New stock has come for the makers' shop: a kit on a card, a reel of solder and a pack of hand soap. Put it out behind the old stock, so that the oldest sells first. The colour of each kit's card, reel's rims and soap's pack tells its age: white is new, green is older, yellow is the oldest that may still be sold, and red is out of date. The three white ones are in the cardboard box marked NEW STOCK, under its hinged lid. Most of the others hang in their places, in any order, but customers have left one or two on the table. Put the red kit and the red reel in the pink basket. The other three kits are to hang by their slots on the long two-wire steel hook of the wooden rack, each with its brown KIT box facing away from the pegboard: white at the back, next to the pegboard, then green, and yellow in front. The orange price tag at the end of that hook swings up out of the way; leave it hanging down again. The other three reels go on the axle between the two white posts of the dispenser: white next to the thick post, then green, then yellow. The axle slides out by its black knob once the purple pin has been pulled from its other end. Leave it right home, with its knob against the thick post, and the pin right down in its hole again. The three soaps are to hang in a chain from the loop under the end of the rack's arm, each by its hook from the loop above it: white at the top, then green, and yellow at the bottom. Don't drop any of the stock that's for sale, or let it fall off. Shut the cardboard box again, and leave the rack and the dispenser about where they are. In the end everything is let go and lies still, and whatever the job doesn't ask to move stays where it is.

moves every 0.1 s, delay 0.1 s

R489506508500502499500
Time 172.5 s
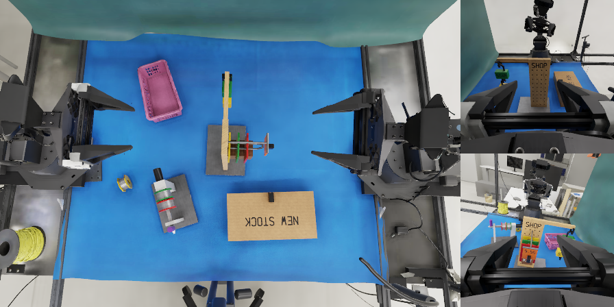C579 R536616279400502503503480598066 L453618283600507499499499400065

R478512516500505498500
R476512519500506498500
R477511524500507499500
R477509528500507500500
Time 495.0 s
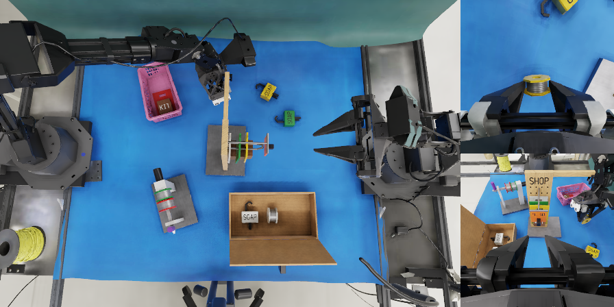C579 R541631278410543502502500600026 L494684331526597501528493404038

L515489510506503494490
L515488509506503494490
L516487509505504494490
L516488509505504494490
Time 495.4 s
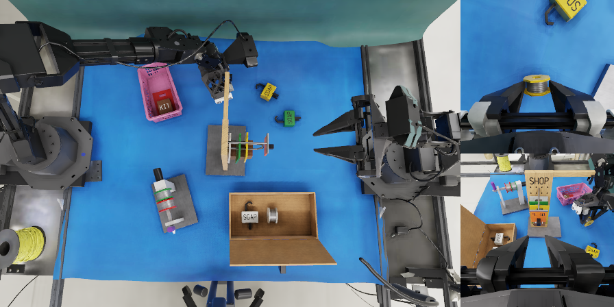C579 R541631278410543502502500600026 L496685334528596504525497403038

L514487506504502494490
L511487505503501495490
L509486504502501496490
L509485503502500495490
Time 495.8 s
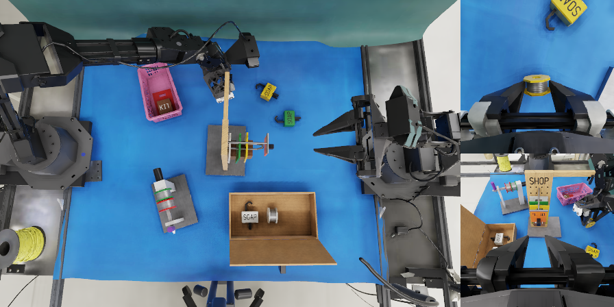C579 R541631278410543502502500600026 L497685335529596506524499403038

L509486502502501496490
L509486502502500496490
L508486502501500496490
L508486502501500496490
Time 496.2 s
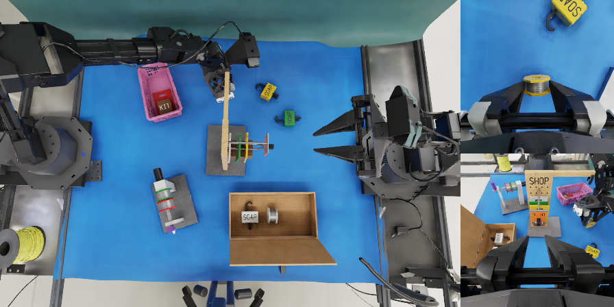C579 R541631278410543502502500600026 L497685335529596506524499403038

L509486501501500496490
L508486502501500496490
L509485503502500495490
L509485503502500495490
L509485503502500495490
L508486502501500496490
L508486502501500496490
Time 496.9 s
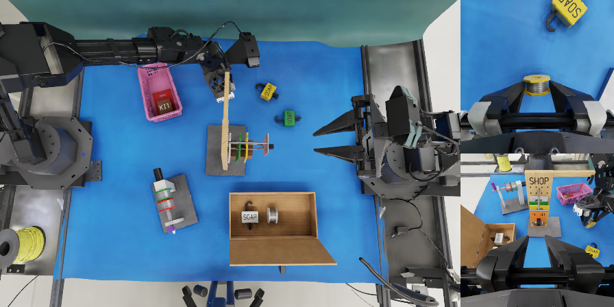C579 R541631278410543502502500600026 L497685335529595506524499403038

L508486501501501496490
L508486502501500496490
L508486502501500496490
L508486502501500496490
L508486502502500496490
L508486503502500496490
L508486502501501496490
L509485502501500495490
L508485502501500496490
L508486503502500496490
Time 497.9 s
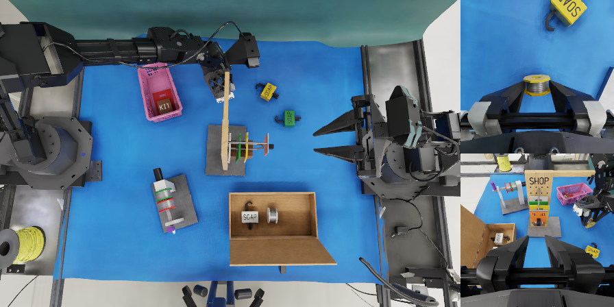C579 R541631278410543502502500600026 L497685335529595506523499403038

L513477505502500496490
L518468506502500496490
L517471504501500496490
L513478503501500495490
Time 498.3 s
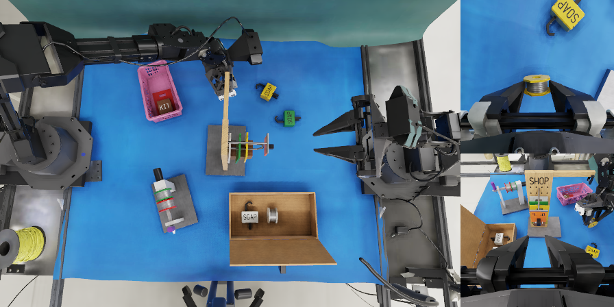C579 R541631278410543502502500600026 L499681336529596506523499403038

L508487500501500495490
L506491500501500496490
L504494499501500496490
L502496498501500496490
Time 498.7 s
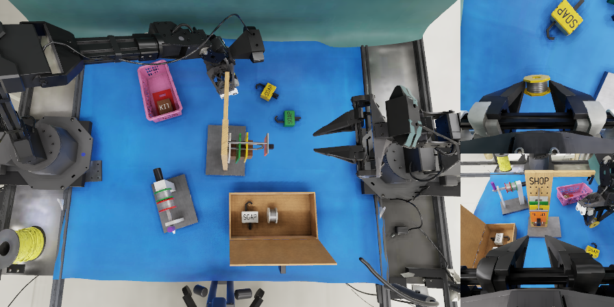C579 R541631278410543502502500600026 L500681336530595506524499403038

L501496499501500496490
L502494499501500496490
L503493499501501497490
L504491501501501497490
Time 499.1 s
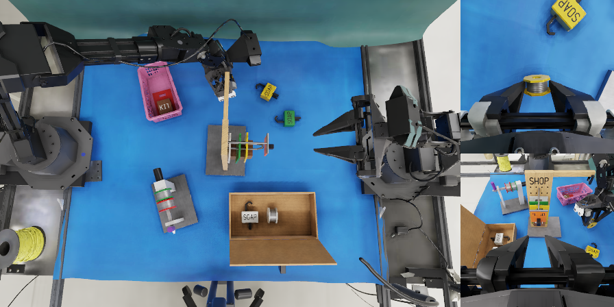C579 R541631278410543502502500600026 L498684335530595506524499403038

L505489501501501496490
L505488501501500496490
L505489501501500497490
L505488501501500497490
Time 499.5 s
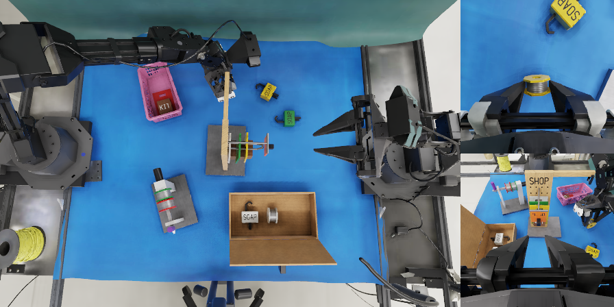C579 R541631278410543502502500600026 L498684335530595506523499403038

L505488501501500497490
L506488501501500496490
L506488502501500496490
L506488501501500496490
L505487501501500496490
L505488501501500497490
L505488502502500497490
L505488501501500497490
L506487501501500496490
L506487501501500496490
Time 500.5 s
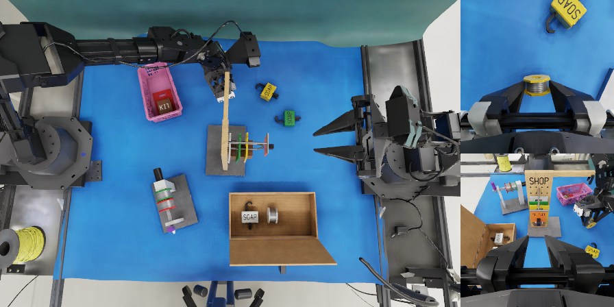C579 R541631278410543502502500600026 L498685335530595506523499403038

L506488501501500496490
L506487501501500496490
L506487502501500496490
L506487501501500497490
L505488501501500497490
L506488501501500497490
L506488501501500496490
L506487501501500496490
L506488501501500496490
L506487501501500496490
L506490502501500496490
L507493502502500496490
L506494501501500497490
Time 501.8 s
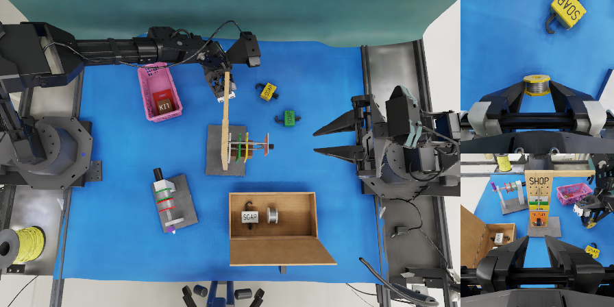C579 R541631278410543502502500600026 L498685335530595506524499403038

L506496501
L506497501501500497490
L507495502501500496490
L507495502501500496490
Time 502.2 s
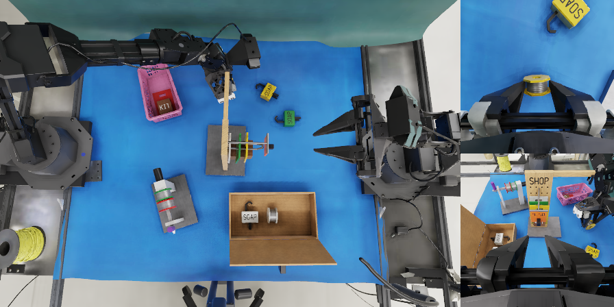C579 R541631278410543502502500600026 L498687335530595506524499403038

L507497501501500497490
L507495502501501497490
L500500500500500500490
L500500500
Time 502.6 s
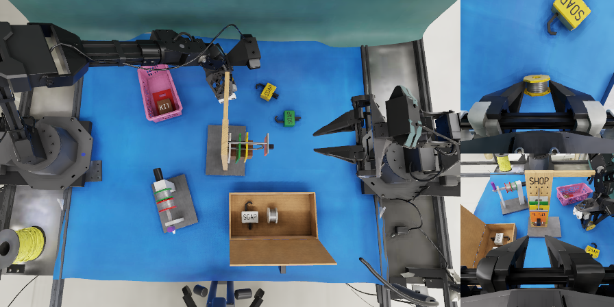C579 R541631278410543502502500600026 L499688335531595506524499403038

L500498500
L500498500
L501496500
L501496500
L501494500
L502494501
L503493500
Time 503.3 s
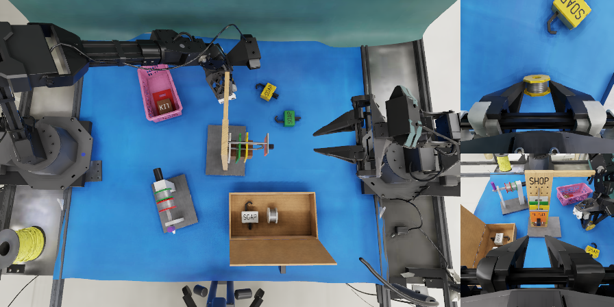C579 R541631278410543502502500600026 L499688335530595506524499403038

L503493500
L504493500500500498519
L504492501501500498519
L505491501501500498513
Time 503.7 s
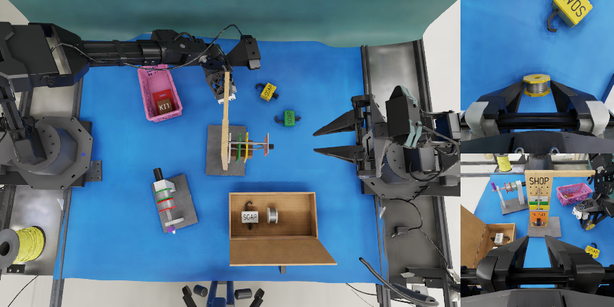C579 R541631278410543502502500600026 L498689335528596506524499403054

L505490501
L506490502501500497500
L506489501501500497500
L506489501501500497500
L507488501501500496500
L506488501501500496500
L507489501501500496500
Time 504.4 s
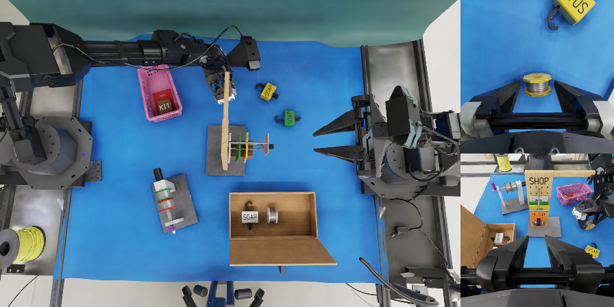C579 R541631278410543502502500600026 L498689335528596506523499403055

L506489501501500497500
L506488501501500497500
L506488501500499497500
L507488501501500496500
L507488501501500496500
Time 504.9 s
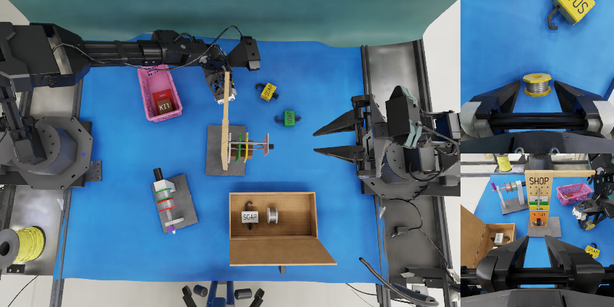C579 R541631278410543502502500600026 L497689335528596506523499403055

L507488502501500496500
L506488501501500496500
L506488501501500496500
L506488501501500497500
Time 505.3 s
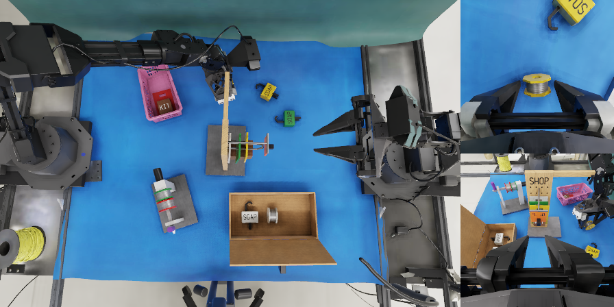C579 R541631278410543502502500600026 L498689335528596506524499403055

L506488501501500497500
L506488501501500497500
L506488502501500496500
L507488501501500496500
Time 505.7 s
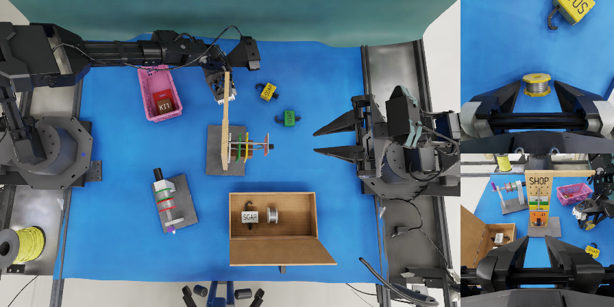C579 R541631278410543502502500600026 L498689335528596506524499403055

L506488501501500497500
L506488502501500497500
L506488501501500497500
L507488501501500496500
L507487502501500496500
L507487502501500496500
L506488502501500497500
L506488502501500497500
L507487502501500496500
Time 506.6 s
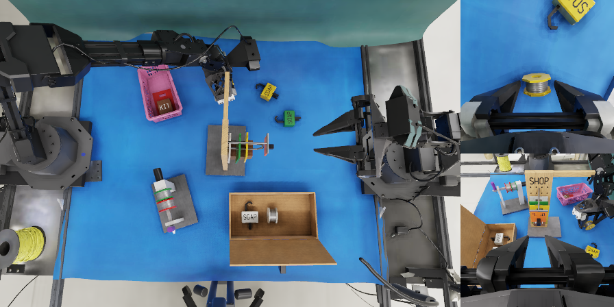C579 R541631278410543502502500600026 L497689335527596505524499403055

L507488502501500496500
L507487502501500496500
L503473501501500496500
L498460500501501496500
L492444494499506494500
L489436491497511492500
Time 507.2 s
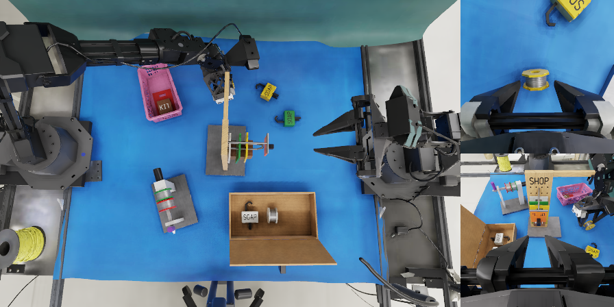C579 R541631278410543502502500600026 L495683334527596503521497402055

L487438486495515490500
L487442483494517489500
L488449479494517488500
L490454475494517488500
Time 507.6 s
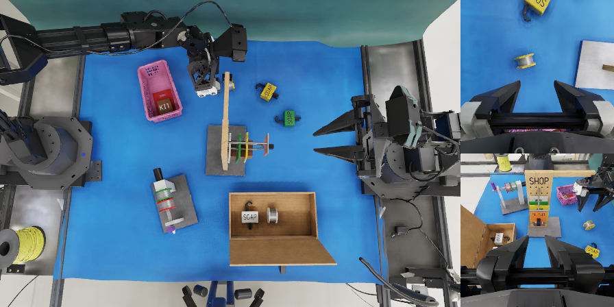C579 R541631278410543502502500600026 L489668328534594489499489401055

L491460473493517488500
L491464471493518487500
L490468471493517487500
L490470470493517487500
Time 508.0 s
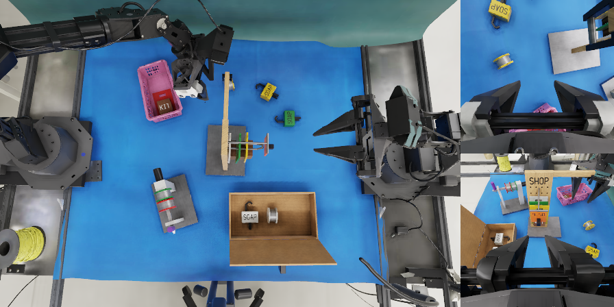C579 R541631278410543502502500600026 L485660318539588473475482405055

L489473469493517487500
L488475468493517486500
L485477469493516485500
L484478470493516486500
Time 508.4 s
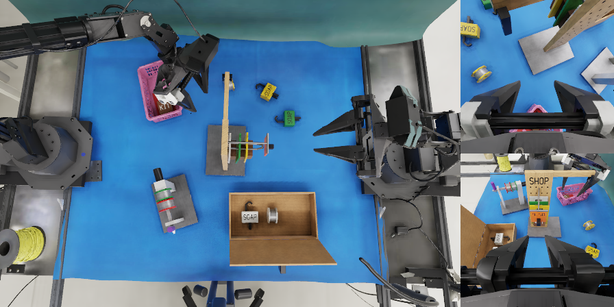C579 R541631278410543502502500600026 L479655307541580456451479415055

L482482471492515486500
L481484472492515485500
L480489473491515485500
L481492474491515485500
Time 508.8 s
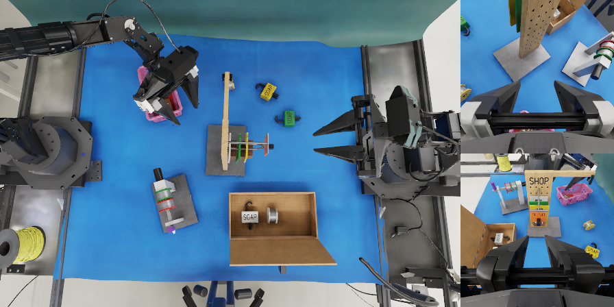C579 R541631278410543502502500600026 L471653298541569441432479429055

L481496473491515485500
L482497472491514485500
L483500470490514485500
L483502469490514485500
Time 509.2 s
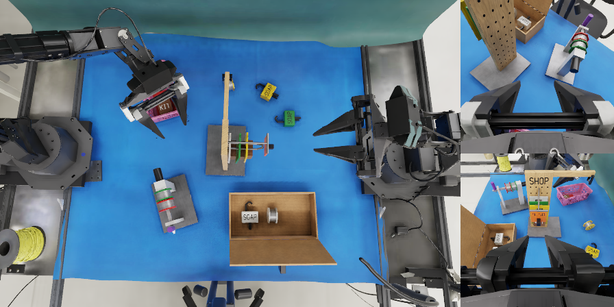C579 R541631278410543502502500600026 L464654288537556426417485447055

L485504470490513487500
L487504472491511489500
L490503475492509490500
L492502478493507491500
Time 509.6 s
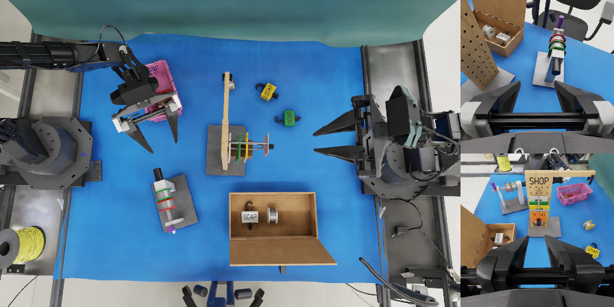C579 R541631278410543502502500600026 L458657279532544416408492461055

L494501482494505493500
L495500485495504494500
L497499487496503495500
L498498489496503495500
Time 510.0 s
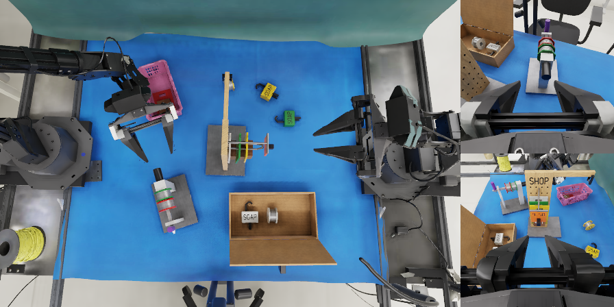C579 R541631278410543502502500600026 L456659275530538413406496466055

L497498489497503496500
L497498489497503496500
L498498489497503495500
L499498492497502496500
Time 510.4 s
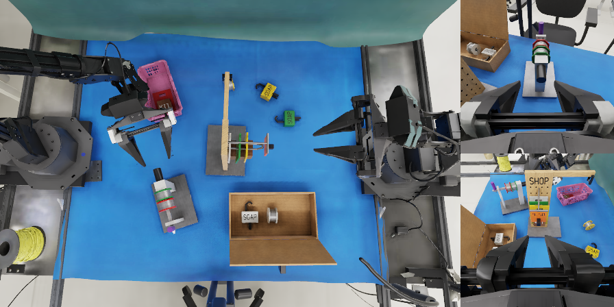C579 R541631278410543502502500600026 L454659272527536411405498470055

L500497495497501498500
L501497496
L502496497
L502496497
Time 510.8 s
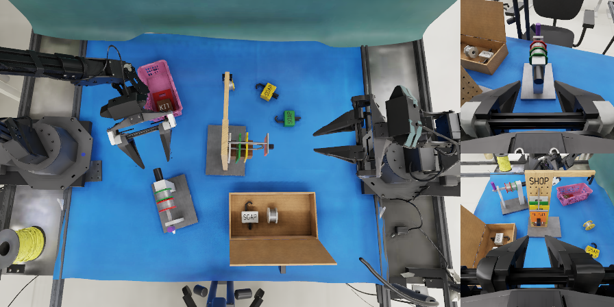C579 R541631278410543502502500600026 L454660272527534410404498471055

L502496497
L502495497
L502495497
L501497498
L501497498
L501497498
L501497498
L500497498
L501497498
L501497498
L501497498
L501497498
L501497498
L501497498
L501497498
L501497499
L501497498
L501497499
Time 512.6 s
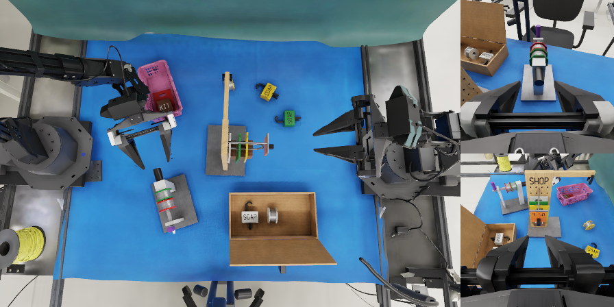C579 R541631278410543502502500600026 L454659271527533410404498471055

L501498499
L501498499
L500498499
L499500498500500498479
L498503497500500498479
L498504498500499499488
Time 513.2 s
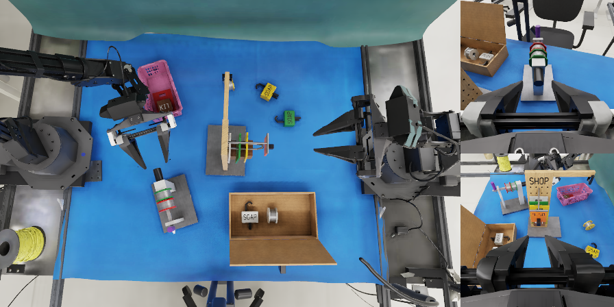C579 R541631278410543502502500600026 L454659271527533410404500471036

L499503498
L499501498
L502497500
L504493501
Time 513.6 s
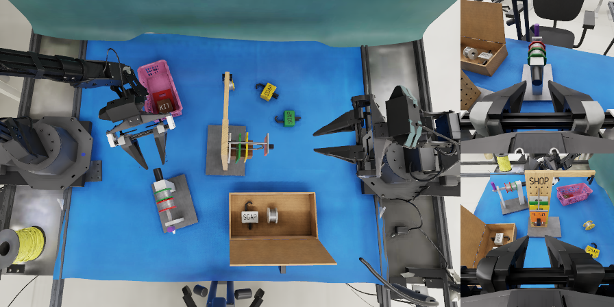C579 R541631278410543502502500600026 L453660270527533410404499471035

L504494501
L503494502
L503495501
L503495501
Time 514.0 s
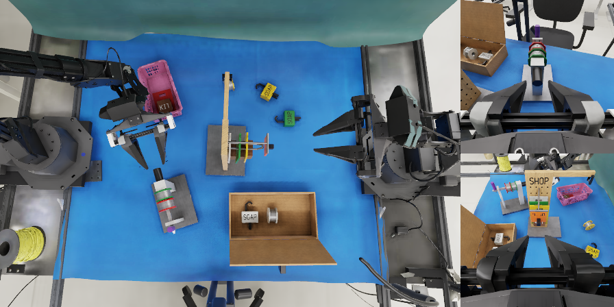C579 R541631278410543502502500600026 L454659271527533410404499471035

L503496501
L503496501
L503496501
L503496501
L503496501
L502497501
L502497501
L502497501
L501498501
L501498500
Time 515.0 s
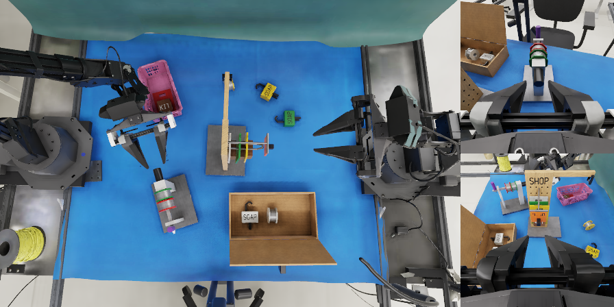C579 R541631278410543502502500600026 L454659271528533410404500471035

hold
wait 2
L500504494500500501500
L500509487
L499509488
